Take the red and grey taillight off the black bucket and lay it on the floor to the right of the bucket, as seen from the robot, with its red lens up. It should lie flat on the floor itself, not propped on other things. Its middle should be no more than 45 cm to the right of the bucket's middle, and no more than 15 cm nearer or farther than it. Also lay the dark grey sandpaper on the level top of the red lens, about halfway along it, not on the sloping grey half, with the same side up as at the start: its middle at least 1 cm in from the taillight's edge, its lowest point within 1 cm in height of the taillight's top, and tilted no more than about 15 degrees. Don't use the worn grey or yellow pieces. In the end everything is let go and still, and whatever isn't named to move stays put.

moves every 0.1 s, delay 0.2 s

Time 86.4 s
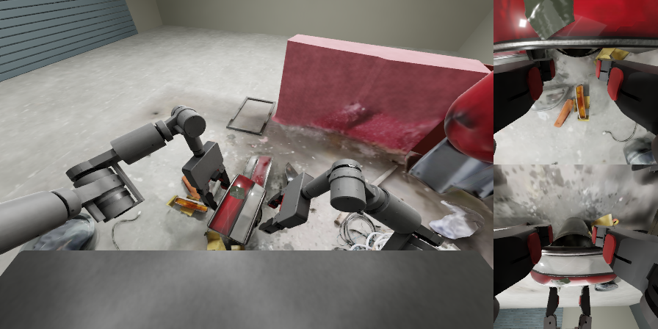C550 R525687329468594513463500407106e613616285 L467687354515598491452500412106e407584311 E500550

R499503500 L500504499
R500504500 L500504499
R500504500 L500503500
R500503500 L500503500
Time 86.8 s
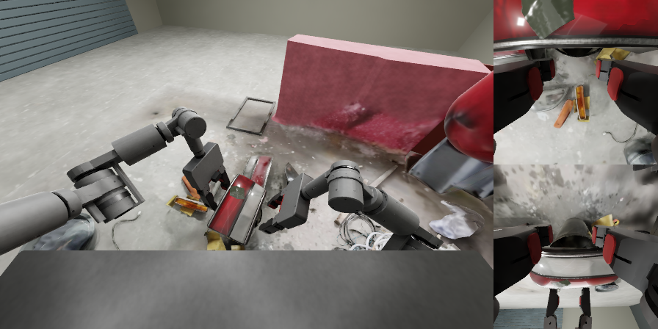C550 R525688329468594513463500407106e612617284 L467689354515598491452499412106e407584311 E500550

R500503500 L500503500
R499503500 L500502500
hold
hold
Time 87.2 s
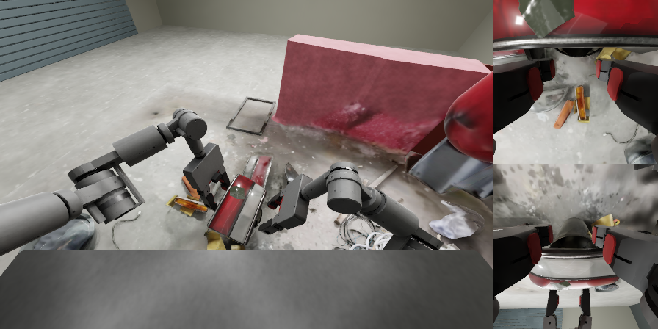C550 R525689329468594513463500407106e612617283 L467690354515598491452500412106e407585311 E500550

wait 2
R498500501 L503501498
R495500503 L505501497
R494500503 L505500497
R494500502 L505500498
